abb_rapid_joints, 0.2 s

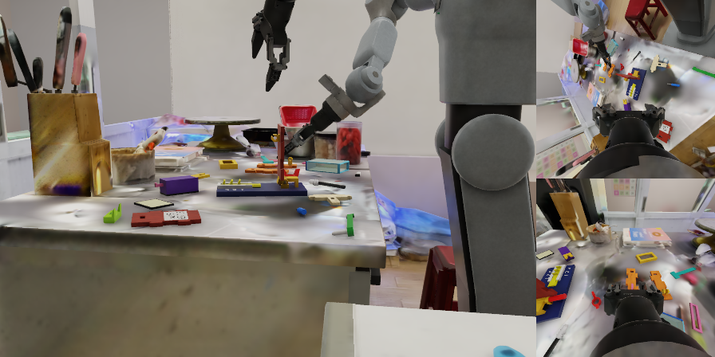R joints -156 -30 66 122 98 22 51, 457 -273 56, 75 -2 -66, -1 -100 1, 51. L joints 139 12 -99 -121 -1 -14 47, 438 140 264, 32 -56 -76, -39 66 -64, 98. Camera 256 1110 236, 17 -97 -18, -99 -17 0
T_ROB_R: MoveAbsJ [-156.0,-29.8,66.3,121.8,97.9,21.7,50.8], vmax, fine, tool0;
T_ROB_R: g_MoveTo 50.5;
T_ROB_L: MoveAbsJ [138.5,12.4,-98.8,-120.9,-1.1,-14.2,46.7], vmax, fine, tool0;
T_ROB_L: g_MoveTo 98.5;

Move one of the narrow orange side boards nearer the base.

T_ROB_R: MoveAbsJ [-156.9,-31.8,65.5,121.0,98.9,26.2,52.3], vmax, fine, tool0;
T_ROB_R: g_MoveTo 51.5;
T_ROB_L: g_MoveTo 99.6;
